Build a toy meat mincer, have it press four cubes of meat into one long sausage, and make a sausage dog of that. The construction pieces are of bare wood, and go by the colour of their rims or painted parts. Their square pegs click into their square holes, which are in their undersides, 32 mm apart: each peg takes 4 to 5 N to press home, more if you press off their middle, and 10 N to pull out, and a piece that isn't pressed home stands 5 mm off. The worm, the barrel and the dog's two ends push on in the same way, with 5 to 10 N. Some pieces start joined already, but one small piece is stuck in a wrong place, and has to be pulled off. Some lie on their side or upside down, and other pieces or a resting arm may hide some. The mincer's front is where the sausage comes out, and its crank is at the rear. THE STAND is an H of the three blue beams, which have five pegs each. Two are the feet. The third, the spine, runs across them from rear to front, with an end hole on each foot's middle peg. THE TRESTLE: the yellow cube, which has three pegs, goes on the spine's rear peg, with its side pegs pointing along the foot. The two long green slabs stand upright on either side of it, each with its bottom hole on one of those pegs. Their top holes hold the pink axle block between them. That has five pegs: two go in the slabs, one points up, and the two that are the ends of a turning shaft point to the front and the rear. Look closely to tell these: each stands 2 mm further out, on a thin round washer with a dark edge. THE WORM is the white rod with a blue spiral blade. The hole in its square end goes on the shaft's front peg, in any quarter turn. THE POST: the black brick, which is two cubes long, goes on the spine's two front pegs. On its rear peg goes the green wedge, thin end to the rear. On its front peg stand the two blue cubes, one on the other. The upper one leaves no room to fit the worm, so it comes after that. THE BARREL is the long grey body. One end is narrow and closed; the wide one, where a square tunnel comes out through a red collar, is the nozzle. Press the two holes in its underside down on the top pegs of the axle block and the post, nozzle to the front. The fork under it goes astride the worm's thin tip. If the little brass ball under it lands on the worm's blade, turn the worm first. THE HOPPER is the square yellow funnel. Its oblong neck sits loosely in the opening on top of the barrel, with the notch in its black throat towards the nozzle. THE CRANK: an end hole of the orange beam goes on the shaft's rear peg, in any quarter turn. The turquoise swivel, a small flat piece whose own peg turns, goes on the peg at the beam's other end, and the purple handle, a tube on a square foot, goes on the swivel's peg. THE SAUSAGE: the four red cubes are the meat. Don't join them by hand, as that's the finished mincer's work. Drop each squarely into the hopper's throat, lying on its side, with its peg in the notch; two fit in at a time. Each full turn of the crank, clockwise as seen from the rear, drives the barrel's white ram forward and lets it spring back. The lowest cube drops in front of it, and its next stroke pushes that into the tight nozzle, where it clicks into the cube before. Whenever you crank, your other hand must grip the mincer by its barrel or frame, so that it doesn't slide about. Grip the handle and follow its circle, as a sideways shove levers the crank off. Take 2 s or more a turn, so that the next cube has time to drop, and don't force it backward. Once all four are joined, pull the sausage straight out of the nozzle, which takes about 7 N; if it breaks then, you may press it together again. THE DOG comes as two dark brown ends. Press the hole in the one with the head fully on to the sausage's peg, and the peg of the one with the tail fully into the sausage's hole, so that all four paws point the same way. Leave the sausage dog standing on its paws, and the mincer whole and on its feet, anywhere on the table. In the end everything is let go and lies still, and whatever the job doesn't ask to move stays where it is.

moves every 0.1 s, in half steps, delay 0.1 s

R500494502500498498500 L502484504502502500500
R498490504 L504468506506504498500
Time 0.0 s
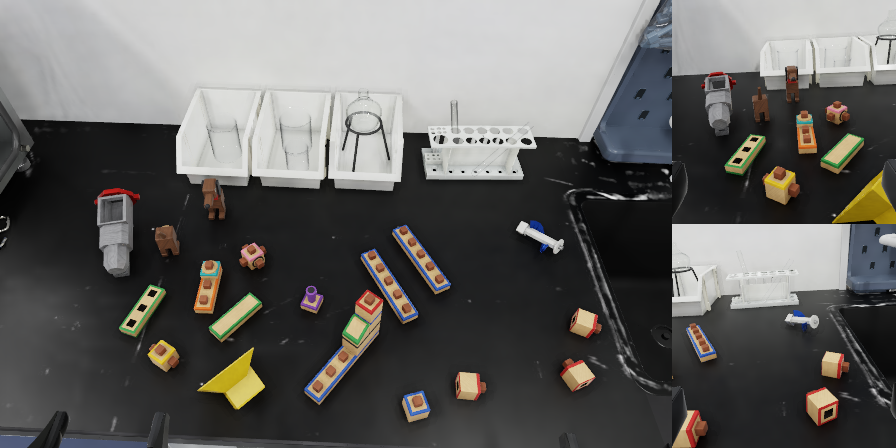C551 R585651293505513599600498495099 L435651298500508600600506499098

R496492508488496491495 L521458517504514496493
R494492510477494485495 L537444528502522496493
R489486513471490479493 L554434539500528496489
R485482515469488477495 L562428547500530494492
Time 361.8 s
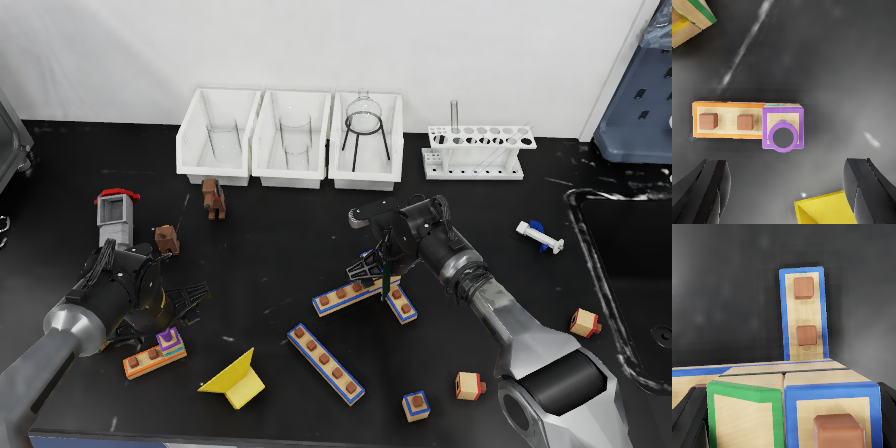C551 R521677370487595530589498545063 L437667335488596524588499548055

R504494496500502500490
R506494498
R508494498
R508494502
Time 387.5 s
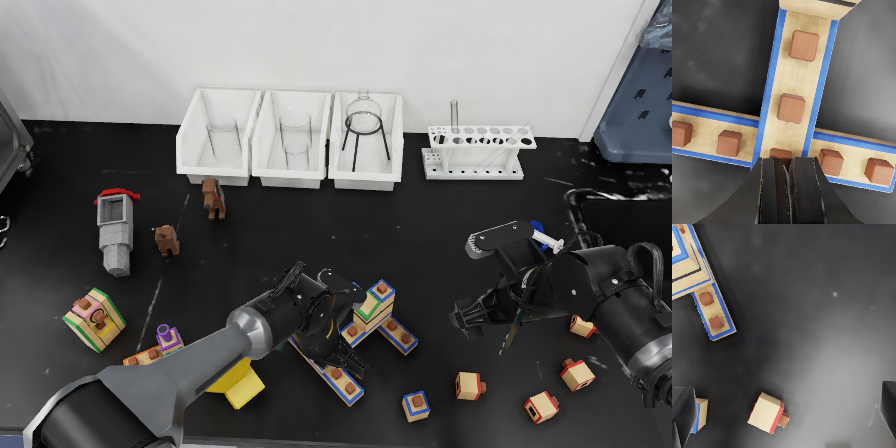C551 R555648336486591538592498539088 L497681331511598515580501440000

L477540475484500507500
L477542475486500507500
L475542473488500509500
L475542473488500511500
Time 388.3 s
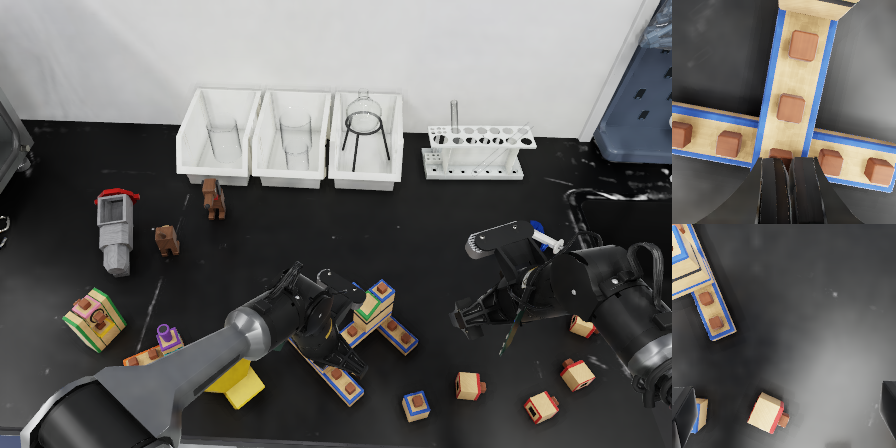C551 R555648336486591538592498539088 L497681331511598516580501440000

L475542475483498515500
L475542475481498513500
L475542475480498511500
L477540475482500509500
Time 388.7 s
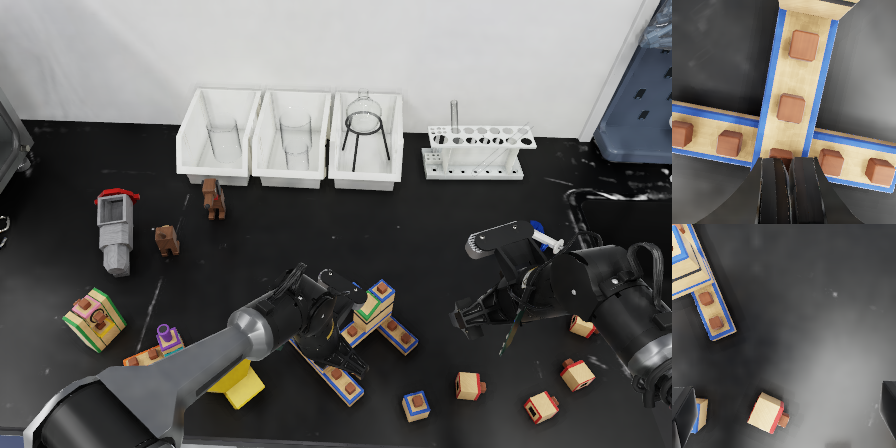C551 R555648336486591538592498539088 L497681331510598516580502440000

L477538477484500509500
L483530483488500507500
L487522489492500504500
L492512494496500502500
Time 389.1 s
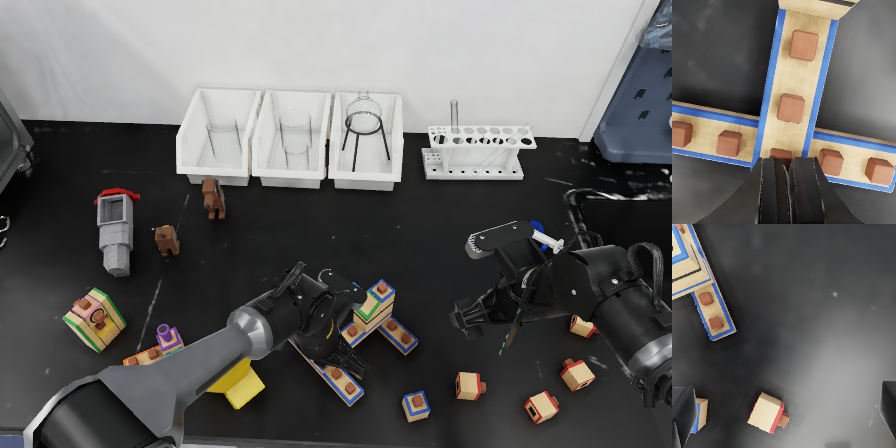C551 R555648336486591538592498539088 L497681331511598516580501440000

L494502498498500500500
L496498502500500498500
L498494504502500498500
L498494504
L498494502
L498496502
L498496504
L498494504
L498494502
L498494502
L498496504
L498496504
L498494504
L498494504
L498496502
L498494502
L498490502
L498484502
L496466506
L494446508502496498500
L485424525506488494514
L474410539510480492509
L457404556515468487515
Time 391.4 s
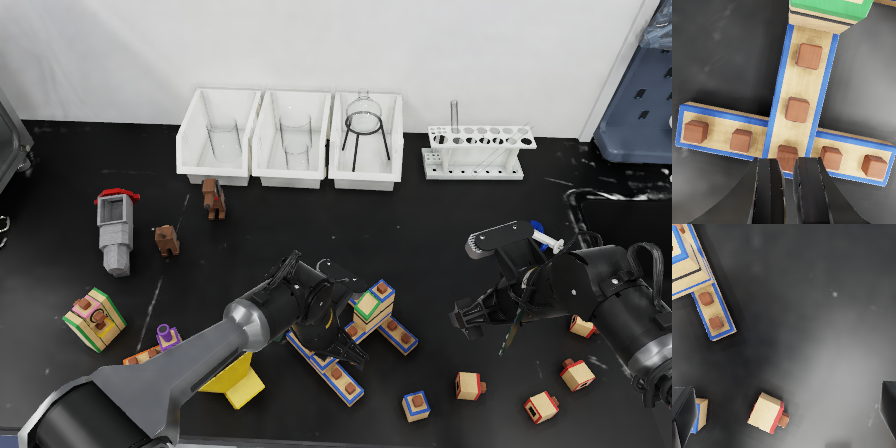C551 R555648336486591538592498539088 L496673334512598518582501443010

L445404567517460485510
L437414565517460487518
L435426559516460489514
L442438547512466491507
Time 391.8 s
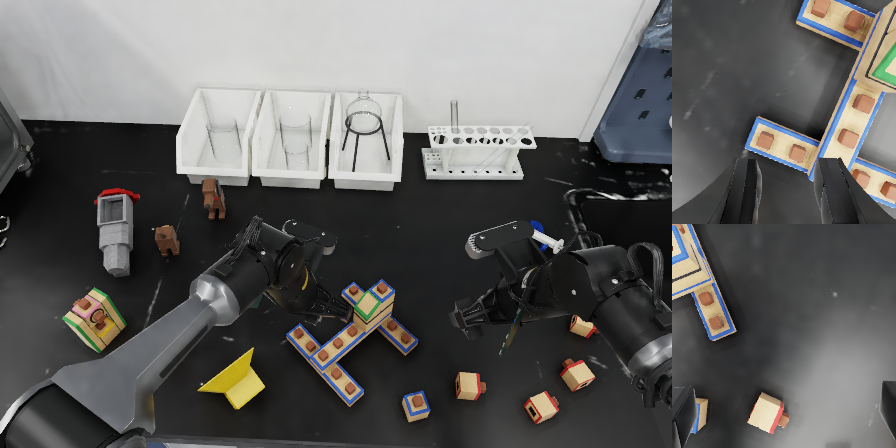C551 R555648336486591538592498539088 L488662345512595528593499462031

L438444541512466491514
L432444541512464491513
L438448537510468494506
L432452533510466494514
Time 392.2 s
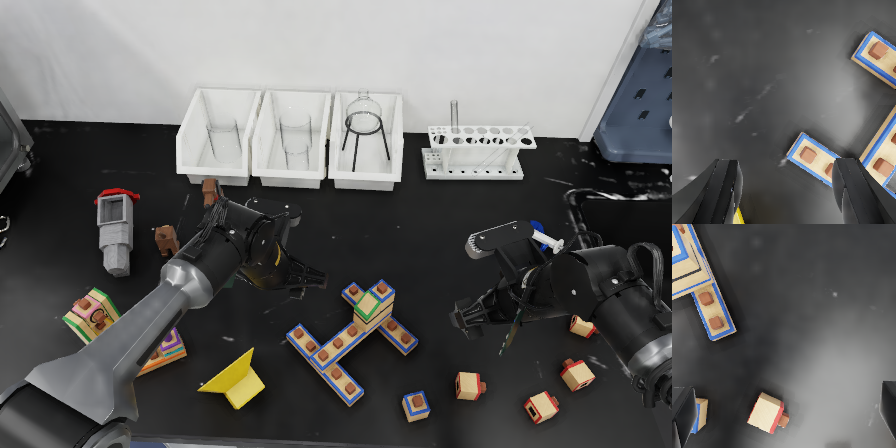C551 R555648336486591538592498539088 L478657352510594533598497480044

L423454532510464494514
L431460527510466494507
L425460524508466496514
L419460522508464496513
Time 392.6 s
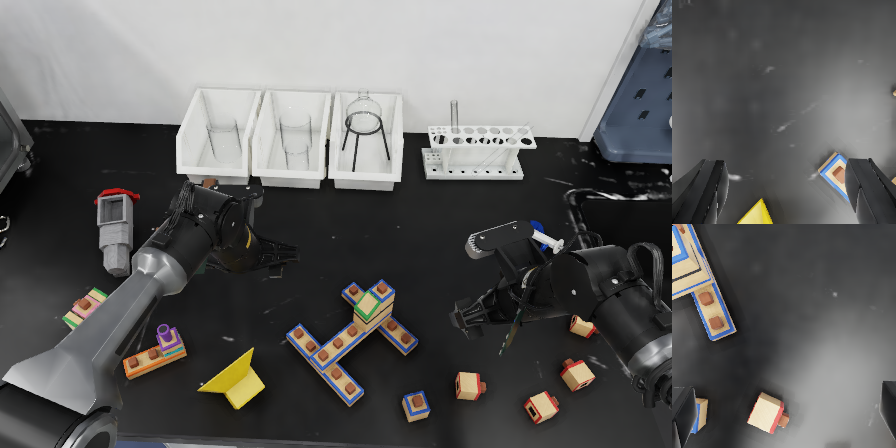C551 R555648336486591538592498539088 L467654356505593535600495499064

L429462517508468496507
L423464516508464496514
L417464514508462496513
L426466512508468498506
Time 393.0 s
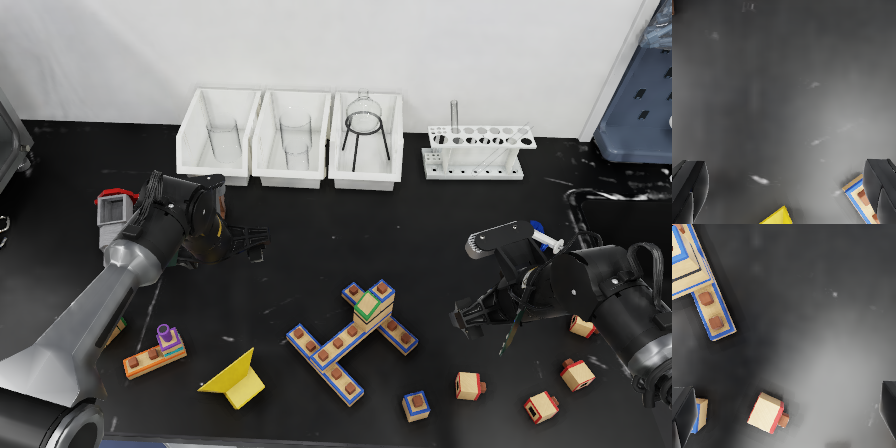C551 R555648336486591538592498539088 L456652358500593536598493518082

L420466508508466498512
L414468506508462498512
L426470504508468498506
L420472500508466500500
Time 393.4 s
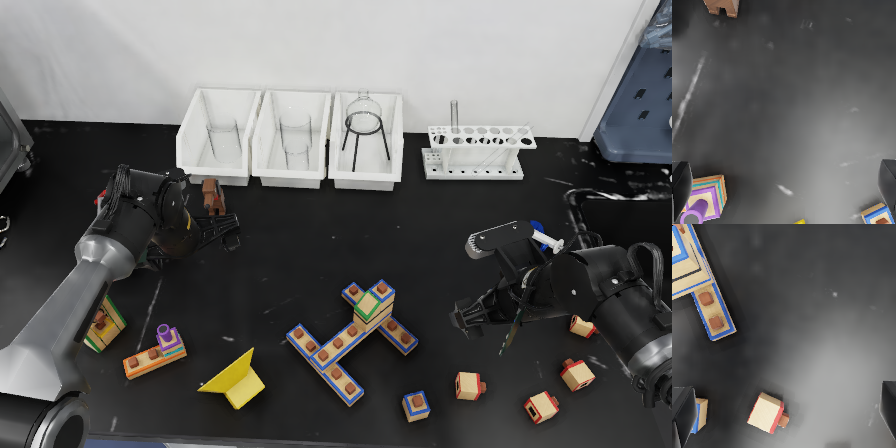C551 R555648336486591538592498539088 L443651360494593536593491537094

L416476494506464500500
L426478492506468500500
L421488484502466500500
L417494478500462500500
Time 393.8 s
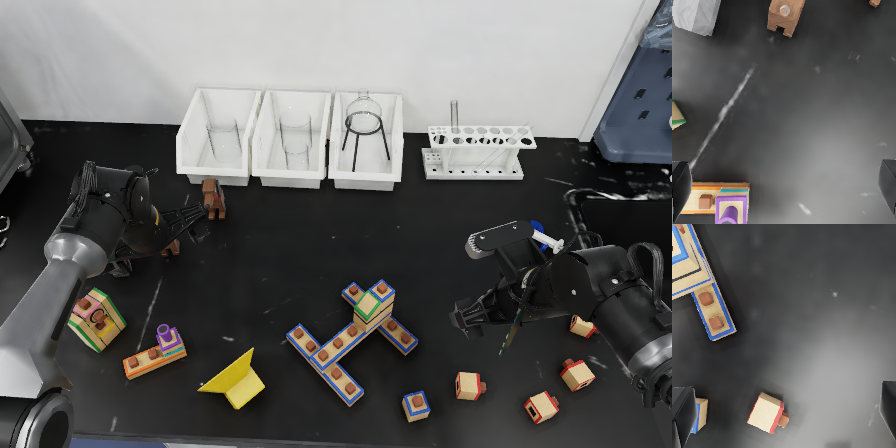C551 R555648336486591538592498539088 L432650359489593535584490553094

L427498477498466500500
L426504469496466500500
L422512464494466500500
L430512463494468500500
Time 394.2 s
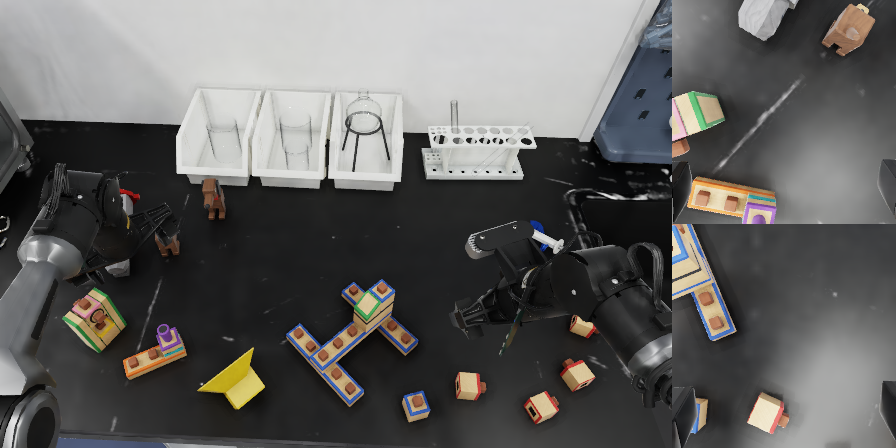C551 R555648336486591538592498539088 L421653356484594530572491568094

L434516459492470502500
L440518457490472502500
L446520459490474502500
L456514464492480502500
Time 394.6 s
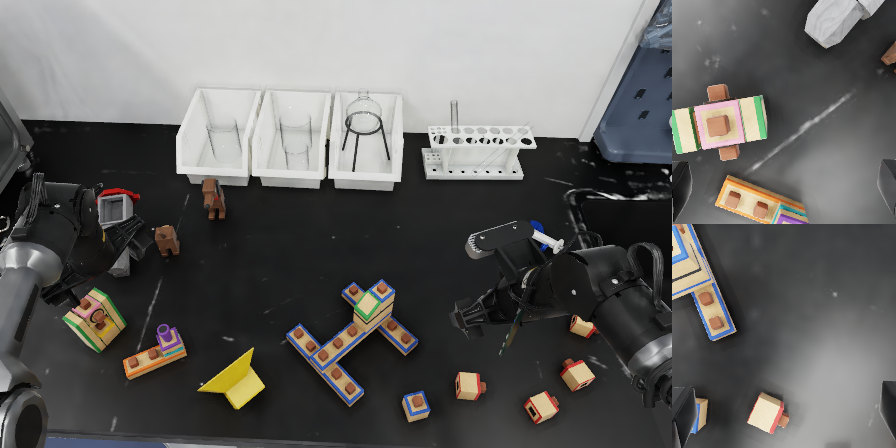C551 R555648336486591538592498539088 L412657350481596522561494579094

L465514470494484502500
L471512473494488502500
L473512477494490502500
L475508483496492502500
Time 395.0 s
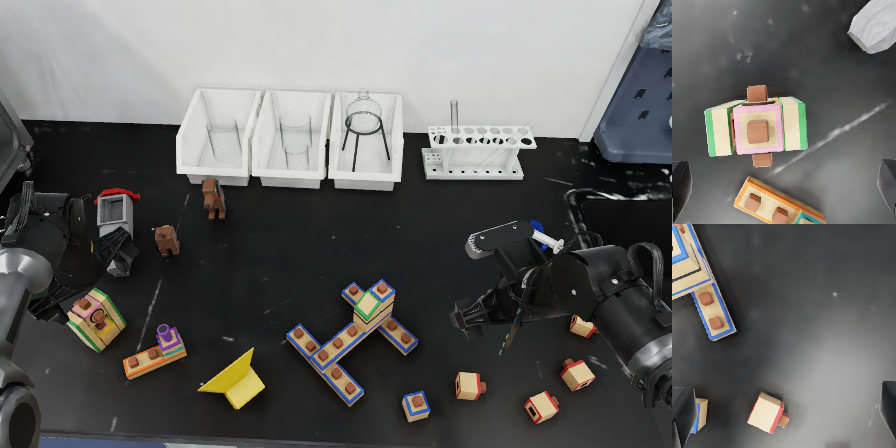C551 R555648336486591538592498539088 L408660347480597517555497584094

L479508483496492504500
L479510485496492504500
L483506487496494504500
L484508491
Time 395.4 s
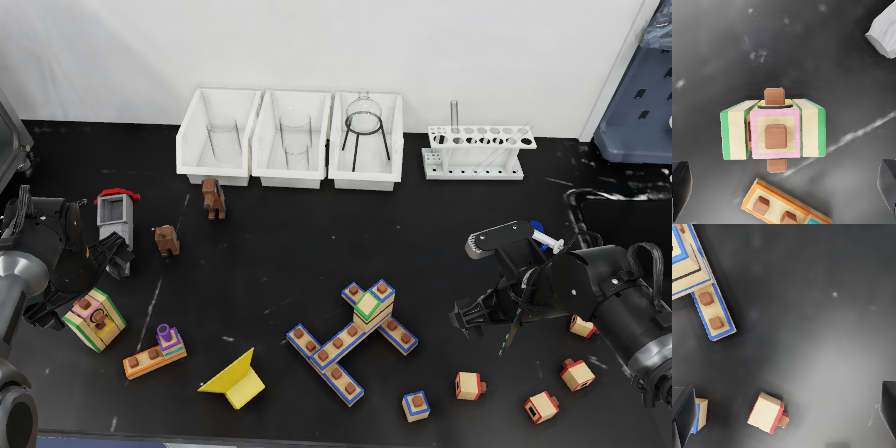C551 R555648336486591538592498539088 L407661346479597515552498585094

L484512491
L486512493
L488508493
L488504493
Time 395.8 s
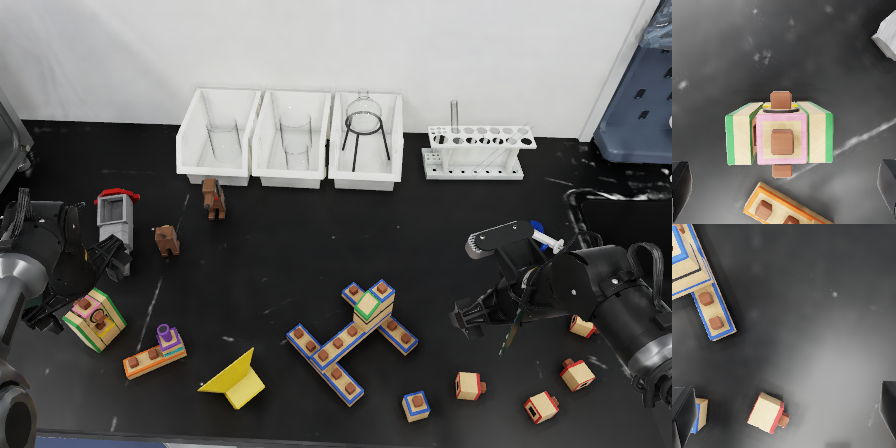C551 R555648336486591538592498539088 L406663345479597515552498586094

L488504493
L488502493
L490502492
L490502494
L490502492
L490502492
L490502494
L490502494
L490502492
L490502492
L490502494
L490506494
L488508495
L486518497496496504500
L482528497496496504500
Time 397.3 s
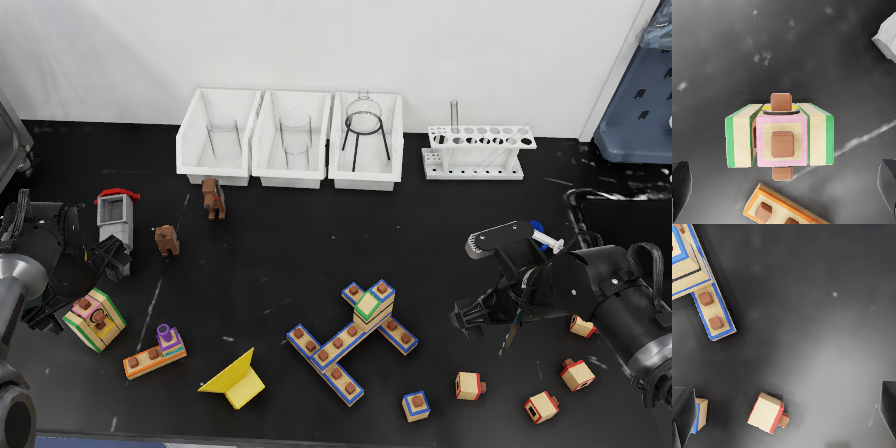C551 R555648336486591538592498539088 L406663345479597515551498586094

L482534499496496504500
L482534499
L482528499
L484524497
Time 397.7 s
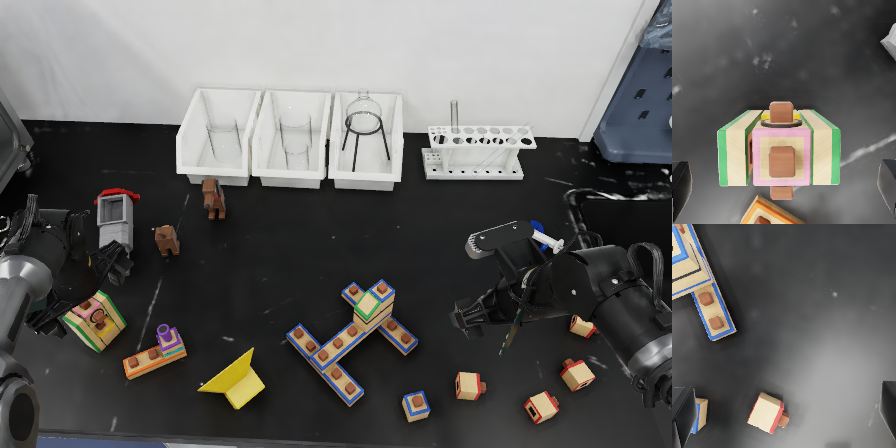C551 R555648336486591538592498539088 L404668346479597514550498586094

L484522497
L486520495
L486520495
L486518495
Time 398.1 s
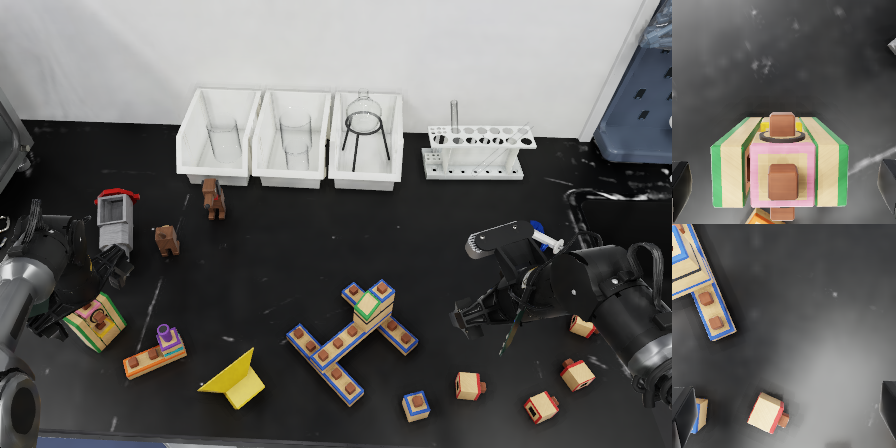C551 R555648336486591538592498539088 L404671347479597514550498587094

L486514495
L488510495496498504460
L490506492496498504460
L490504492496500504460
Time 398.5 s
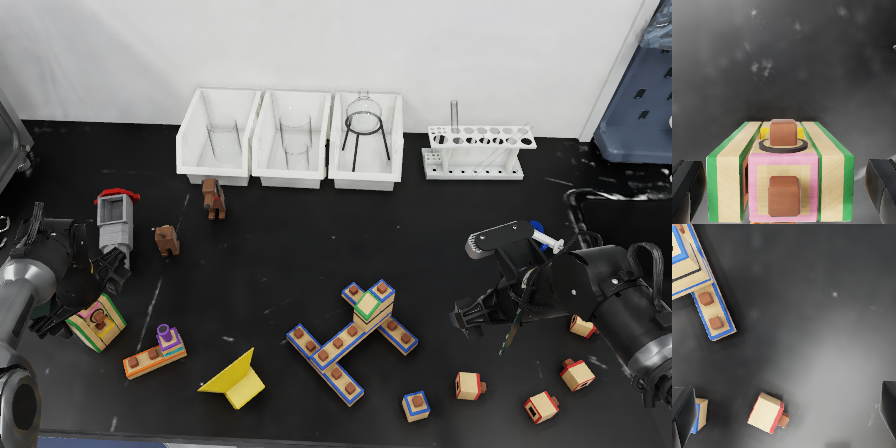C551 R555648336486591538592498539088 L403673347478597514550499587063

L492504492496500502460
L492504492496500502460
L492502494498500504460
L492502494
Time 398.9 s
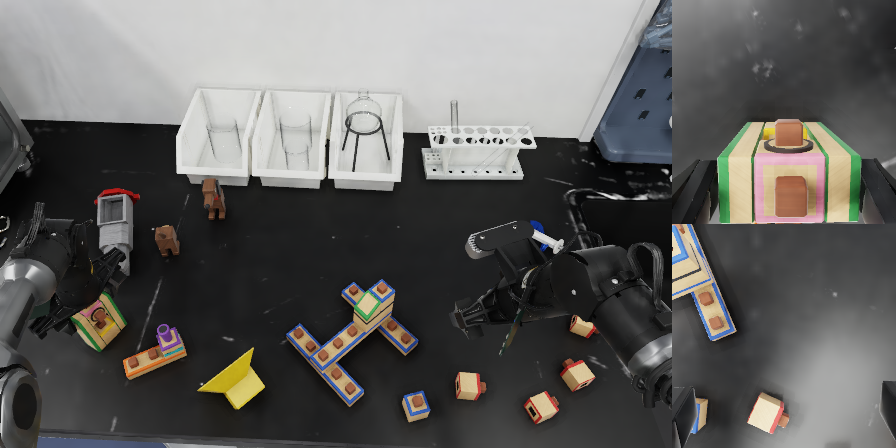C551 R555648336486591538592498539088 L403673347478597514550499587063

L492502492
L492504492
L492504494
L492504494
L492502492
L492502492
L492504492
L492504494
L492502494
L492504492
L492502492
L492504494
L492504494
L492504492
L492504492
L492504492
L492504492
L492502494
L492502494
L492502494
L492502494
R500498502500504502500 L492498494
R500494506500506504500 L492492494
R503494518500518510500 L494480494
R505492528499526516500 L496468494
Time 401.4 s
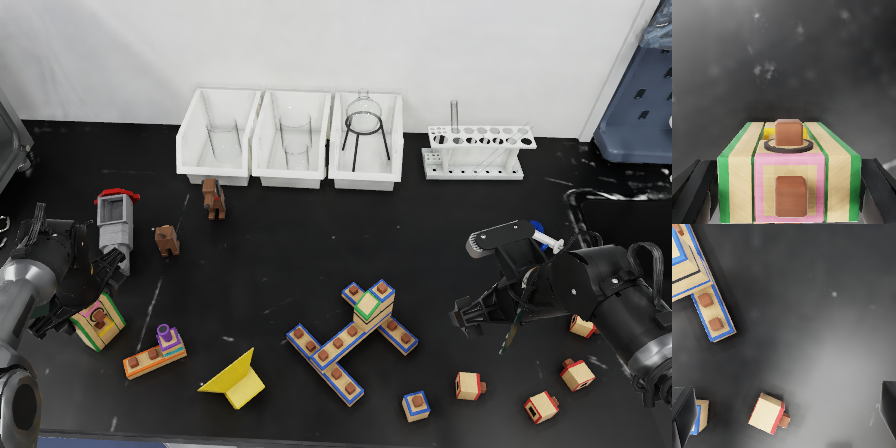C551 R555648337486591538593499536088 L402673347477596514550500587063

R508494536497536522500 L498464496
R510494542497540524500 L498460500
R508494544497542526494 L498466500
R510492544499542528494 L498472502
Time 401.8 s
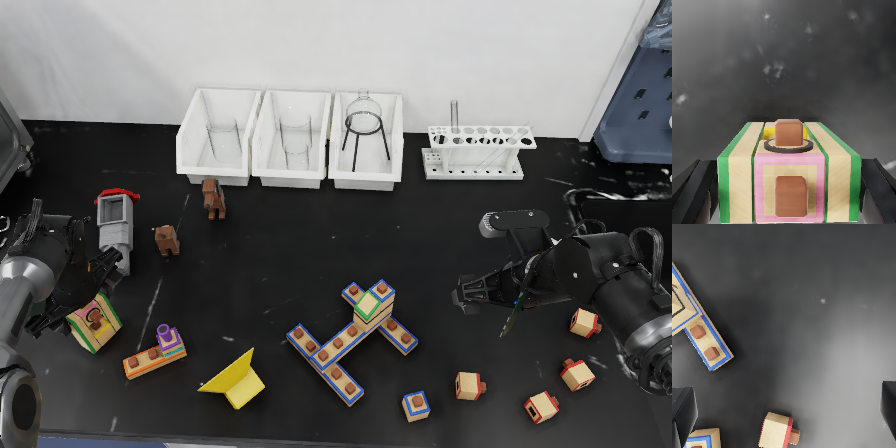C551 R558649343485591539598510515085 L402671346477597511549502587063

R510490544499542528494 L500474502
R512490543499542528500 L500474502
R512492545499542528500 L500474502
R514496545497544528500 L500476502
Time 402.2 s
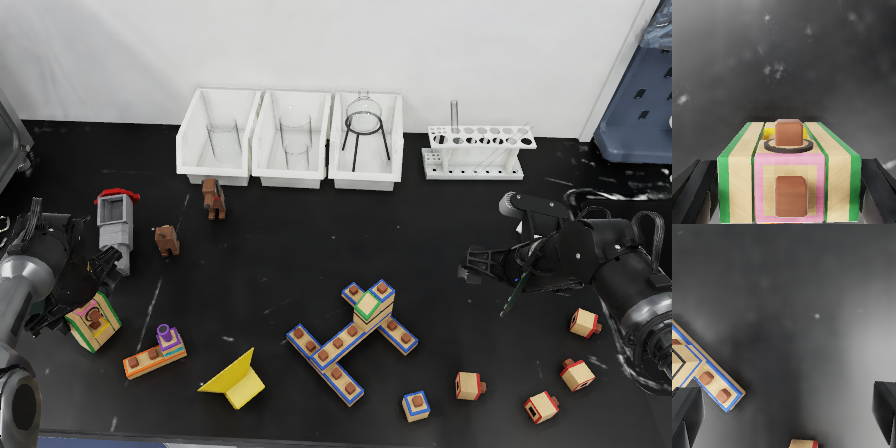C551 R561649350483590541597523490080 L402671346477597511549502587063

R514498545497544528500 L500476502
R516496545499542528500 L500480502
R516494541499540526493 L500484502
R514492537501536524493 L500484502
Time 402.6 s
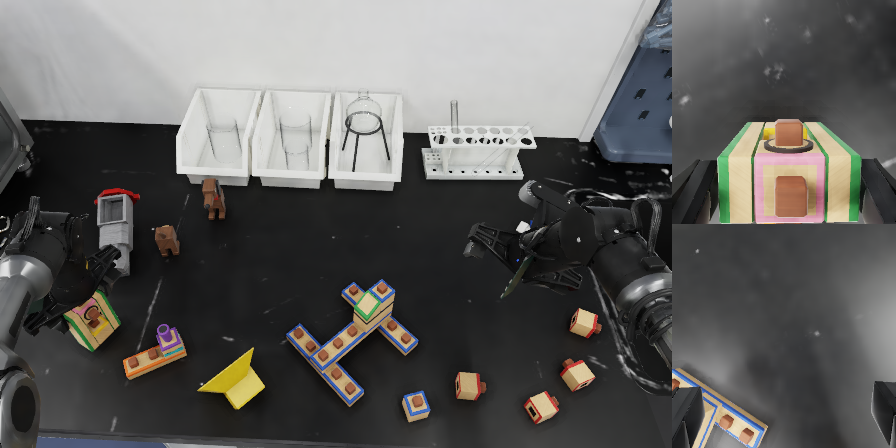C551 R564652358482589542587534465077 L402669346476596512550502587063

R511490529501530522500 L500488502
R509488524503522518500 L500492500
R507486520503518516500 L500496500
R505482518505516514500
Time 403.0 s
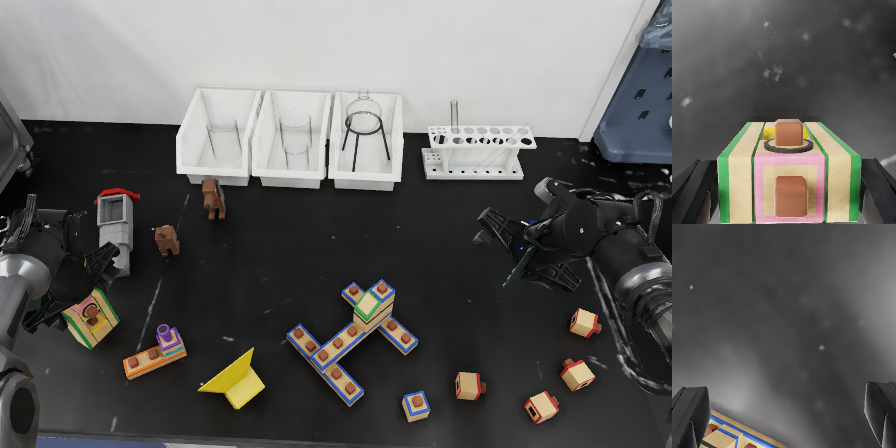C551 R566654362481588543578540452073 L402668346476596512550501587063

R503482518505516512500
R501482514504512510500
R501480514504510508500
R503480512504510508500
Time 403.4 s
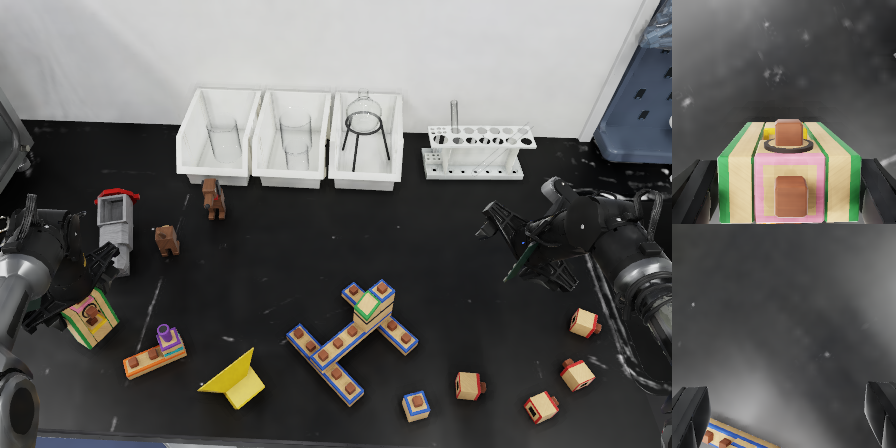C551 R567655364481588544572543445073 L402668346476596512550501587063

R500478508506506508500
R498478504506502506500
R496478502506500504500
R496478502506500502500
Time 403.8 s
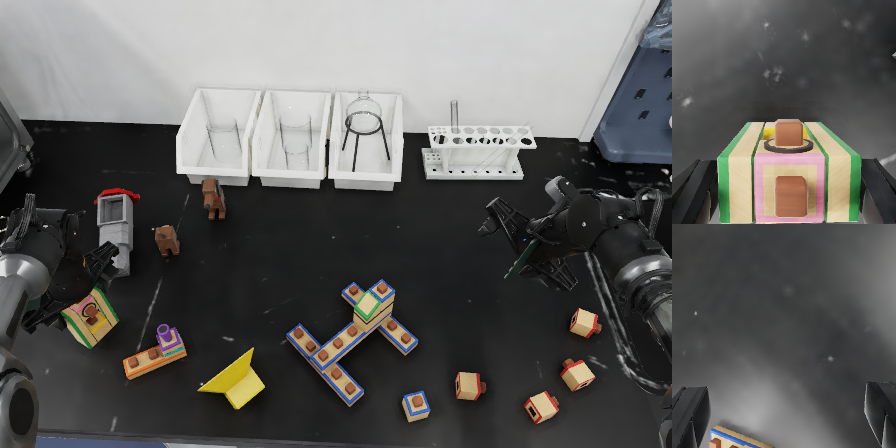C551 R568655365481588544569544443073 L402668346476596513550501587063

R496478500506500502500
R496478500506500502500
R496478500506498502500
R496478500506498502500
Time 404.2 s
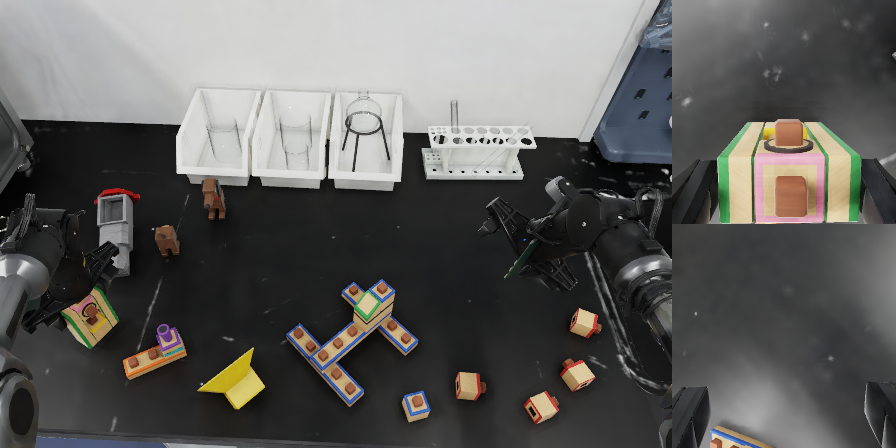C551 R568655365481588544569544443073 L402668346476596513550501587063

R496478500506498502500
R496478500506498502500
R496478500506498502500
R496478500506498502500
R496480500506498502500
R498482502
R498484502
R500488500
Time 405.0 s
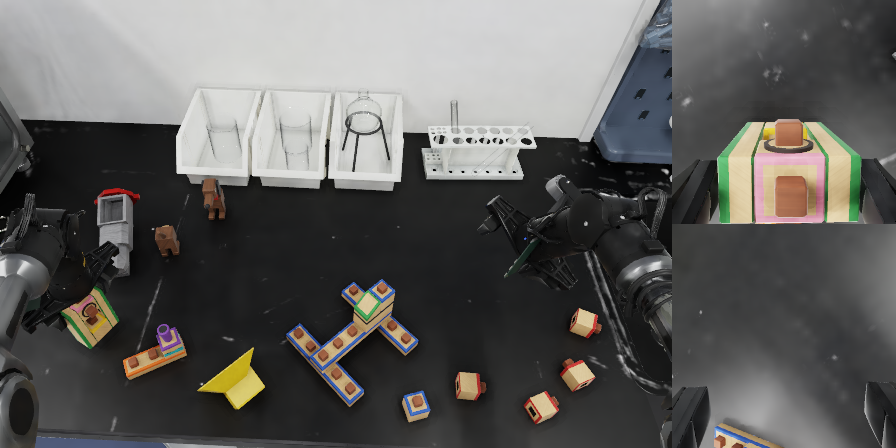C551 R568654365480587545569545444073 L402668346476596513550501587063

R500488500
R498488500
R498488500
R498488500
R498488500
R498490500
R498490500
R500494500
R500496500
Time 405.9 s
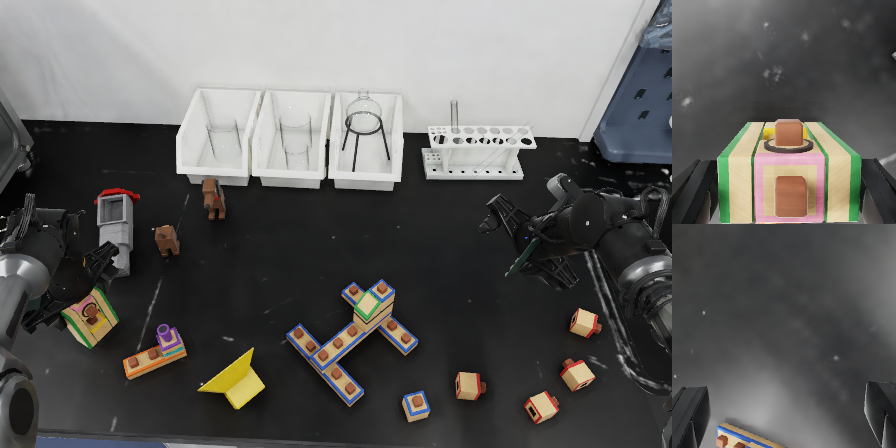C551 R568653365480587546569546444073 L402668346476596513550501587063

R498496500
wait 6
R502502504500504502500
R504502508498508504500
R513506517496518510500
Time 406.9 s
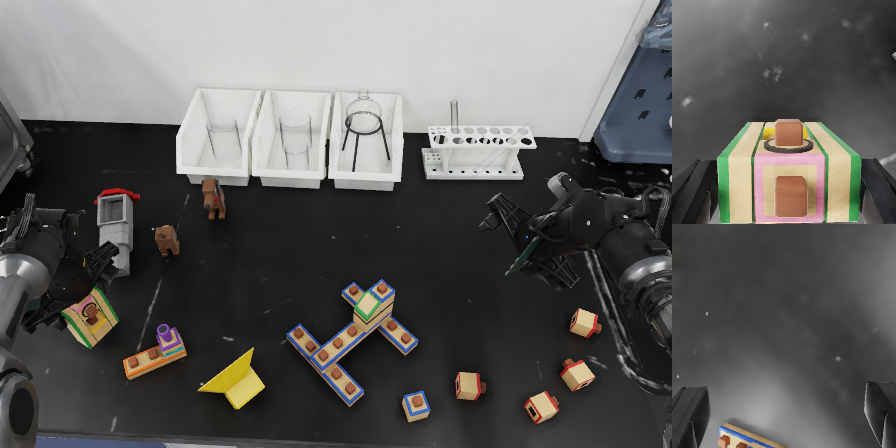C551 R568652365480586547568547444073 L402668346476596513550501587063

R519512525495526516500
R528524533493536522494
R532528537491540524494
R534528540491542526494
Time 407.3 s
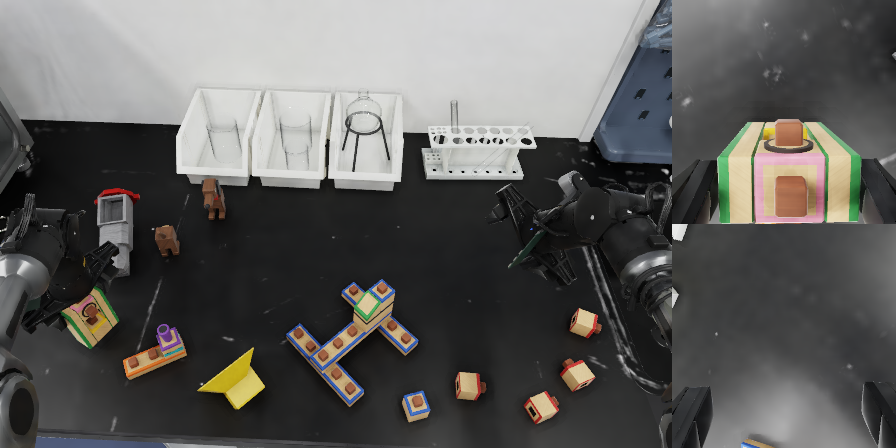C551 R571653370480585549553551433068 L402668346476596513550501587063

R536526540491544528500
R536526538493544528500
R536524538493544528500
R538524536493544528500
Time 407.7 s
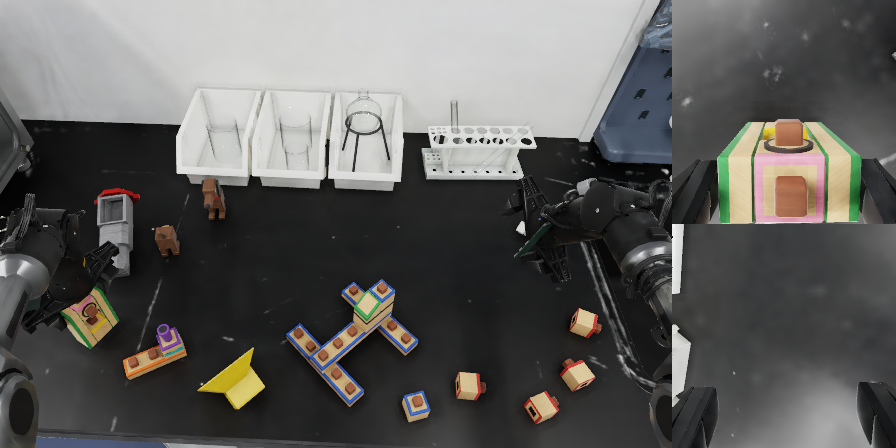C551 R577657376480584550528554421065 L402668346476596513550501587063

R538522536493544530500
R538522532495540528500
R533518528495536524500
R527514523497530520500
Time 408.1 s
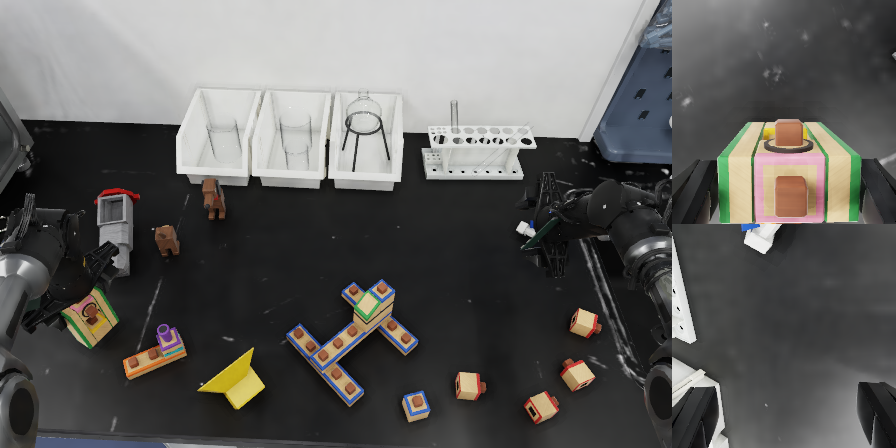C551 R582661381480583553502554416065 L402668346476596513550501587063

R523512519497524518500
R519508515499520514500
R517506511499518512500
R515506511499516512500
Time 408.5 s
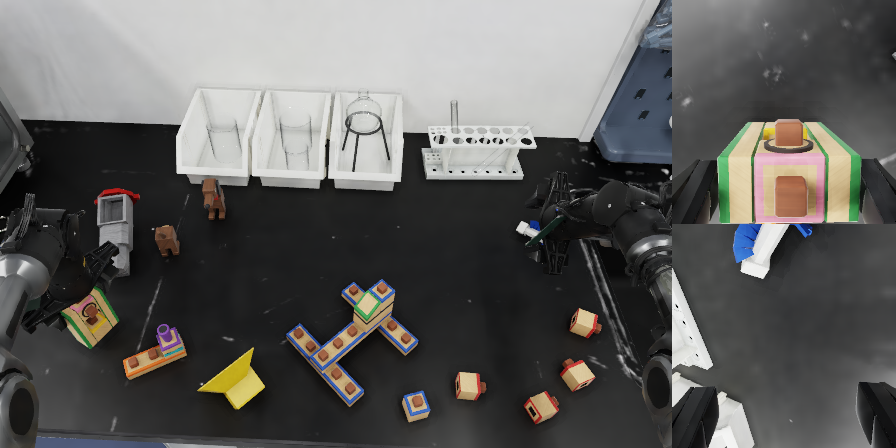C551 R585663384480582554488552416065 L402668346476596513550501587063

R512504509498514510500
R512504507498512510500
R512504507498512508500
R510500506500508506500
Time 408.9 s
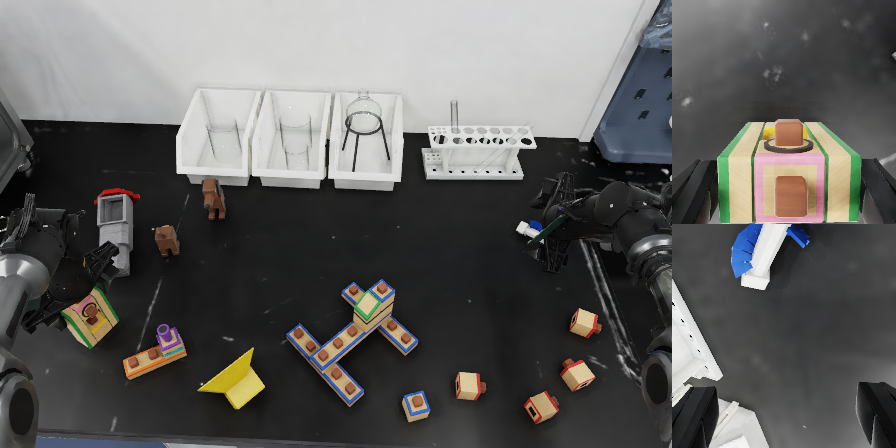C551 R587664385480582554480551416065 L402668346476596513550501587063

R506498504500506504500
R504498502
hold
hold
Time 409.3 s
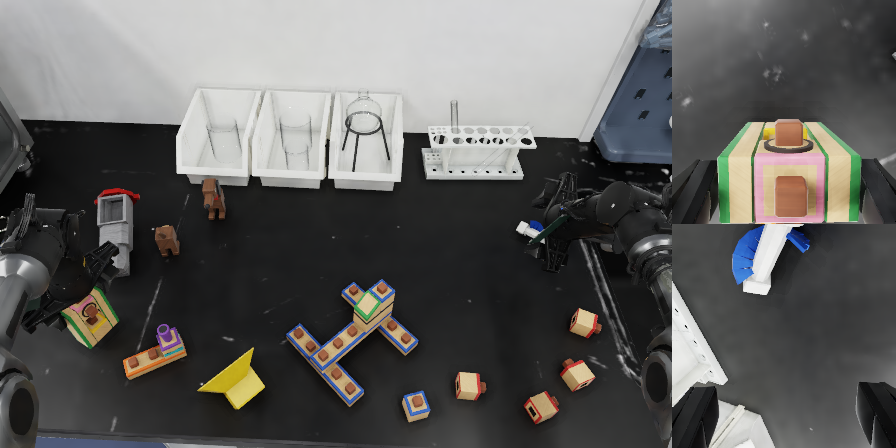C551 R588665386480581555478551417065 L402668346476596513550501587063

hold
R504500502500504504500
R508502504500508506500
R519508511499516512500
R525514517497524516500
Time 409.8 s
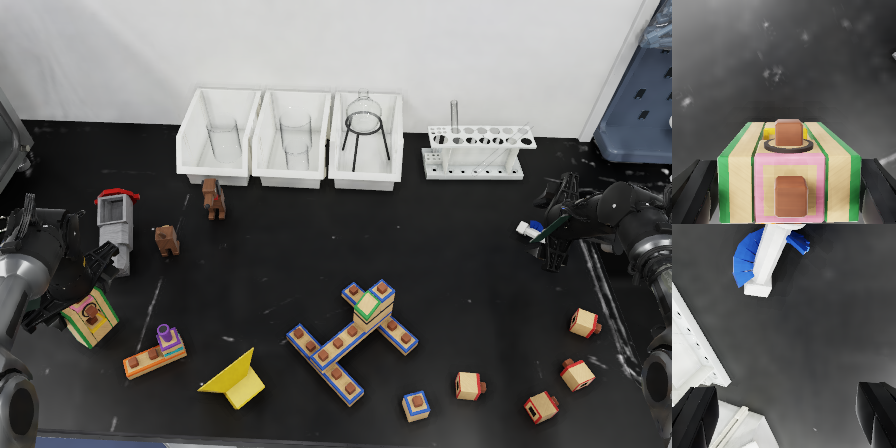C551 R589665386480581555473550418065 L402668346476596513550501587063

R535518520497532522500
R539520522497536526500
R541520524497538528500
R541520524497538528500
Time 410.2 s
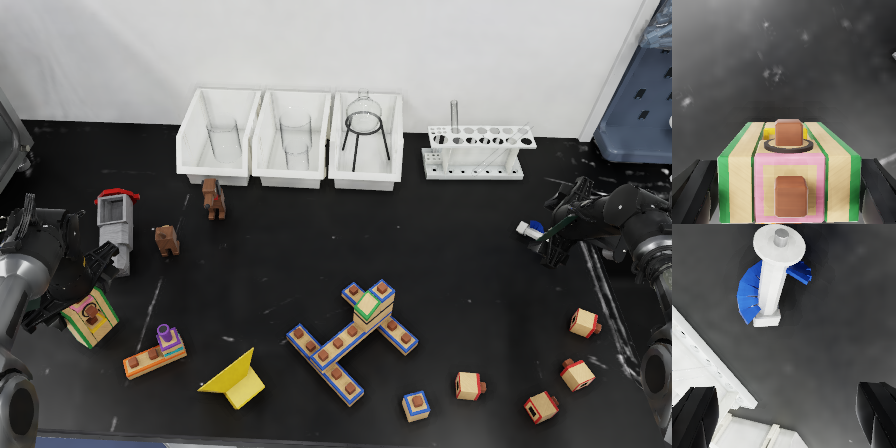C551 R595669390482580557452544424065 L402668346476596513550501587063

R527512515497526520500
R523508513499524518500
R521506513499522516500
R521508513501522516500
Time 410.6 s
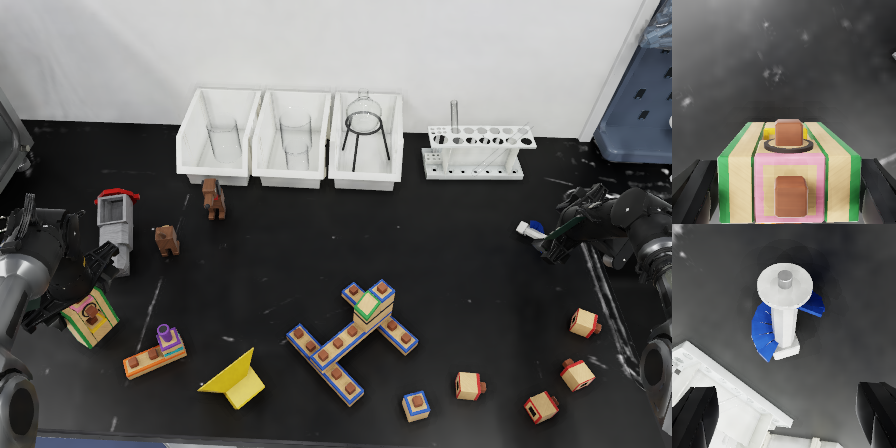C551 R600673393483579559436537432065 L402668346476596513550501587063

R516502509501514512500
R510502510500510510500
R506502510500508508500
R504504508500508508500
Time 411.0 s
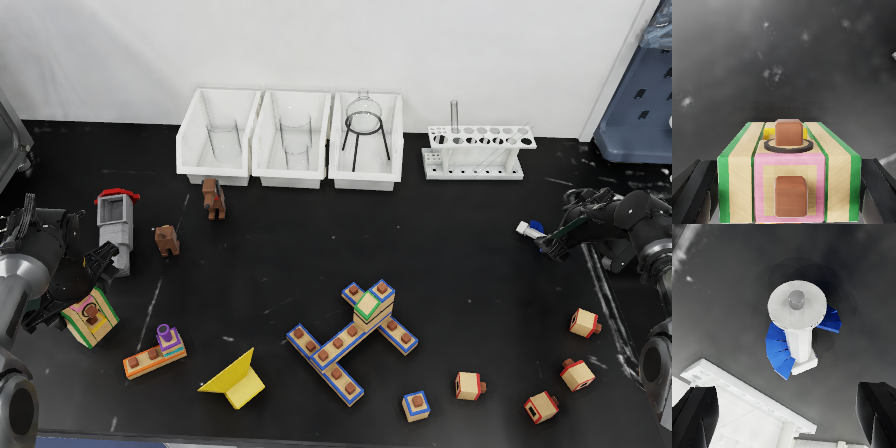C551 R602675395483578560430533437065 L402668346476596513550501587063

R504504508500508508500
R504500506500506506500
R502498506500504504500
R500498508
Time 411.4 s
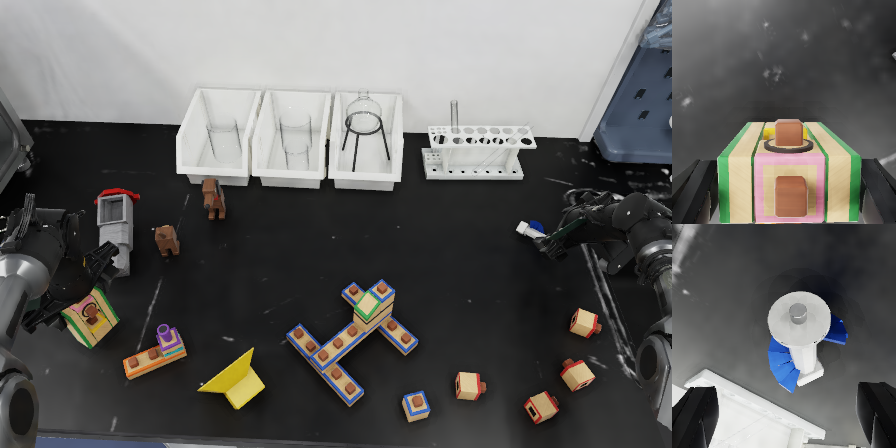C551 R603677396483578560427531439065 L402668346476596513550501587063

R498496504
R498494500
R498490498
R498490498
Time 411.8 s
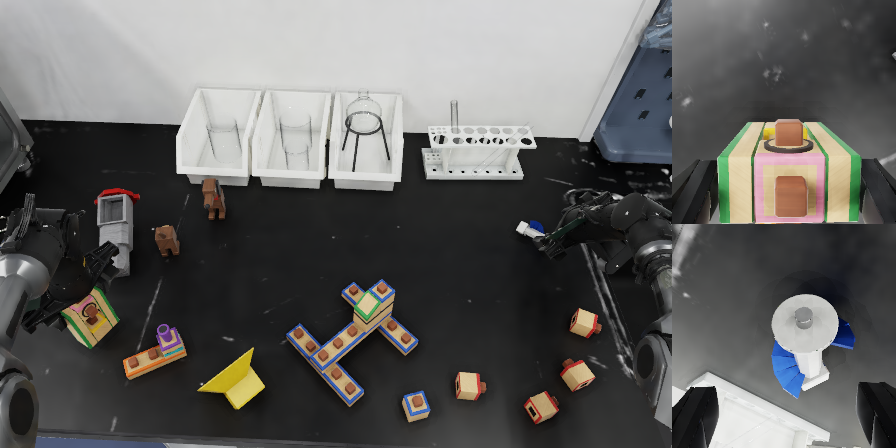C551 R603678397483578560426531440065 L402668346476596513550501587063

R496490498
R496492496
R496492496
R498492496
R498490496
R496490496
R496490496
R496492496
R496492496
R496494496498500502500
R494498496498498504500
R490506498494496506500
R486514501492494508500
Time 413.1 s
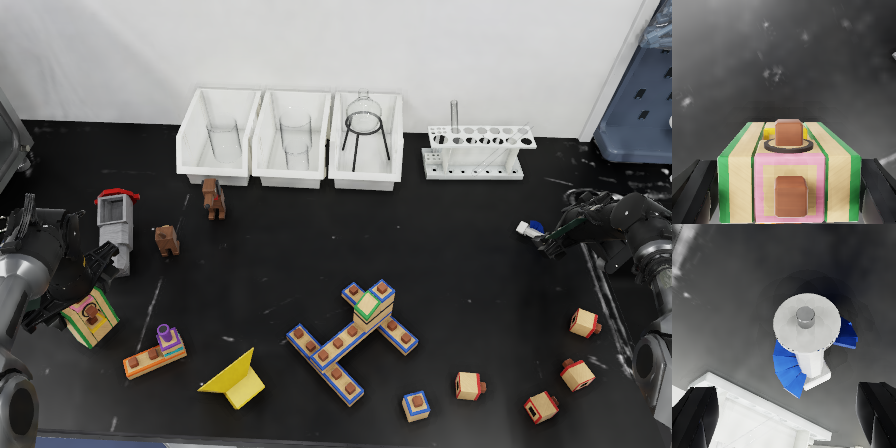C551 R603679397483578560426530440065 L402668346476596513550501587063

R484518505494496506500
R486518507496496506500
R486514509
R484508509
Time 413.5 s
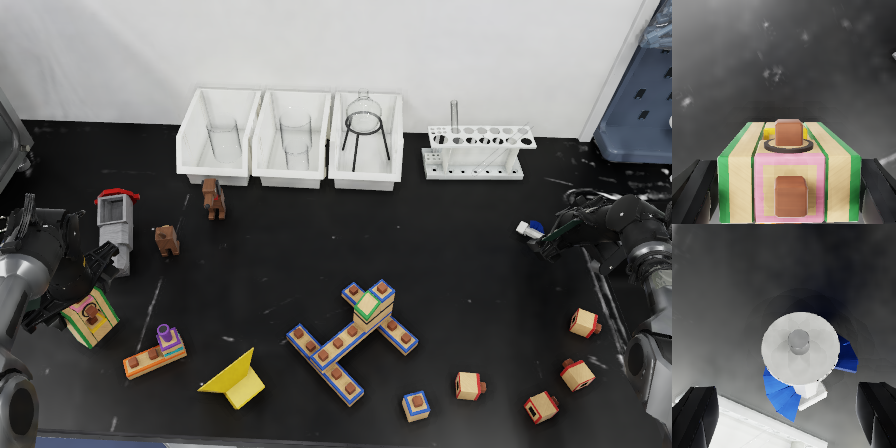C551 R602684399480579558426526439065 L402668346476596513550501587063

R486504507
R484502507
R482500505
R482498503
